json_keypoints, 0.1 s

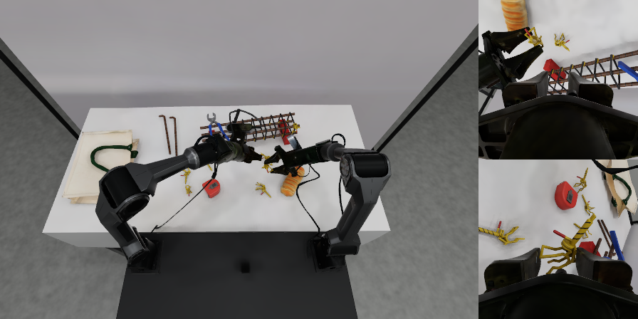R 313 -133 151, 9 76 -64, 42 56 72, 42. L 304 -40 255, 43 -40 -81, 40 89 -22, 26. Camera -161 3 1003, 51 -1 -86, -1 -100 1
{"right": {"points": [302.5, -224.3, 228.3, 299.9, -150.5, 128.7, 325.9, -115.7, 173.2]}, "left": {"points": [252.1, 7.7, 351.9, 313.0, -20.2, 249.8, 294.5, -60.6, 260.0]}}

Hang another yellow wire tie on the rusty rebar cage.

{"right": {"points": [299.6, -231.3, 232.2, 300.1, -150.8, 139.0, 326.9, -123.4, 179.5]}, "left": {"points": [247.4, -16.8, 340.5, 307.5, -46.4, 238.4, 288.6, -85.8, 248.6]}}
